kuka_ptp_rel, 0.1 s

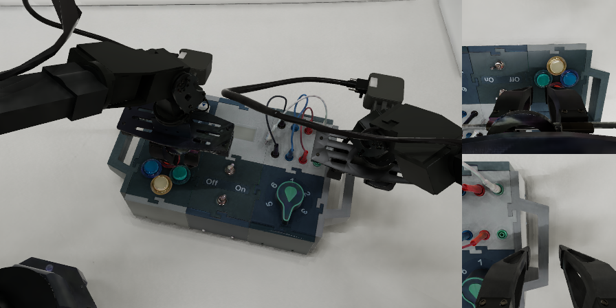R joints 36 6 34 -13 42 48, 302 -113 113, 20 -2 -98, -5 -100 1, 33. L joints -29 0 35 0 55 -27, 265 147 138, 0 0 -100, 6 100 0, 16. Camera -18 16 741, 45 9 -89, 20 -98 0

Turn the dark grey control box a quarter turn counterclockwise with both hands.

R: GRIP(31.6)
L: PTP_REL {A1 2.58, A2 0.07, A3 -0.16, A4 -0.09, A5 0.13, A6 2.93}
L: GRIP(21.7)
